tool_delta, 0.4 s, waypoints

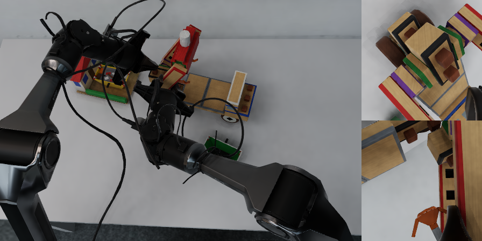R -73 676 410, 2 45 89, -85 -47 26, 31. L -112 686 471, 61 76 21, 56 -61 56, 0. Camera 849, -5 91 41, 100 6 0

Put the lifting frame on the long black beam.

R503500501499501499469 L499500500499500500500
